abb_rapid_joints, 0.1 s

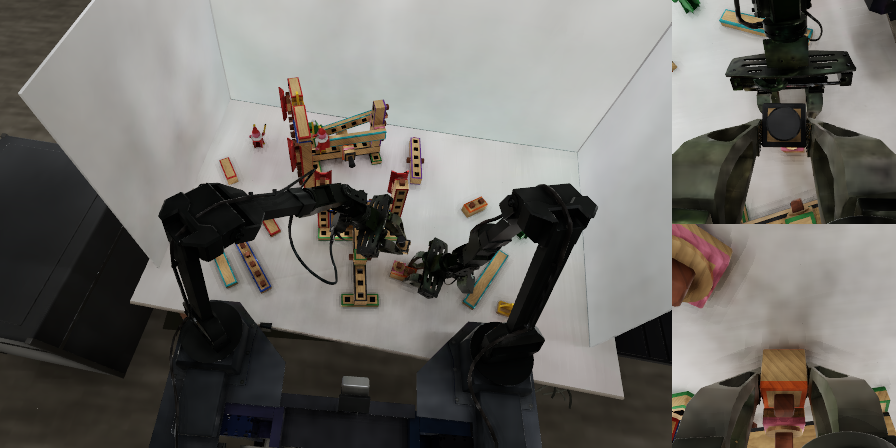R joints 10 19 61 99 28 19, 227 -138 16, 11 49 -86, -97 25 2, 31. L joints -43 10 29 -62 39 -71, 235 -93 172, -7 -68 -73, -97 23 -12, 31. Camera -197 31 996, 50 3 -87, 7 -100 1
T_ROB_R: MoveAbsJ [10.5,18.6,61.2,99.4,27.7,18.5], vmax, fine, tool0;
T_ROB_R: g_MoveTo 31.2;
T_ROB_L: MoveAbsJ [-43.1,9.9,29.2,-62.4,39.1,-71.1], vmax, fine, tool0;
T_ROB_L: g_MoveTo 30.9;

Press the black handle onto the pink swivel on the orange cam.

T_ROB_R: MoveAbsJ [10.5,18.2,62.0,99.2,27.4,18.9], vmax, fine, tool0;
T_ROB_R: g_MoveTo 0.0;
T_ROB_L: MoveAbsJ [-44.1,11.3,30.2,-65.7,36.7,-67.2], vmax, fine, tool0;
T_ROB_L: g_MoveTo 0.0;
